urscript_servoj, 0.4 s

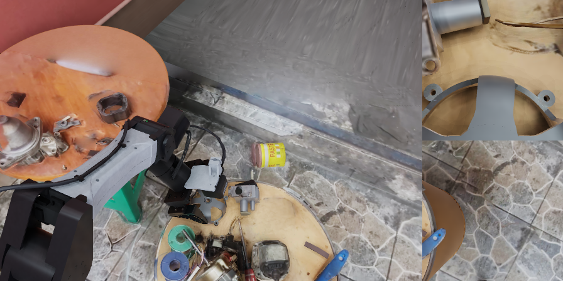R joints -14 77 97 -84 -6 -12, 274 -360 292, 45 0 -90, -1 -100 0, 98. L joints -24 141 114 -62 40 82, 391 20 20, -25 -60 -76, -95 31 6, 82. Camera 100 18 705, 55 -1 -83, -2 -100 0
servoj([-0.2384, 1.3466, 1.6895, -1.4602, -0.1034, -0.2091]) # right
rq_move(0) # right
servoj([-0.4166, 2.4536, 1.9833, -1.0748, 0.7055, 1.4380]) # left
rq_move(43) # left

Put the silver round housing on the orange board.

servoj([-0.4056, 2.4357, 2.0139, -1.1332, 0.7088, 1.4544]) # left
rq_move(149) # left
